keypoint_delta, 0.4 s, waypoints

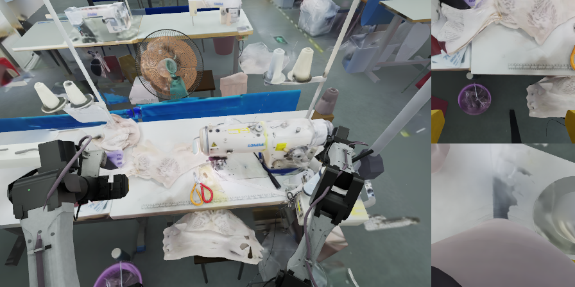R 493 813 531, 35 91 21, 45 3 -89, 71. L -330 548 297, -7 87 49, 99 2 11, 94. Camera 871, -1 77 64, 100 2 0

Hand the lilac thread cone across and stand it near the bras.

R500476500510490507502498514 L500500500500499500500500500
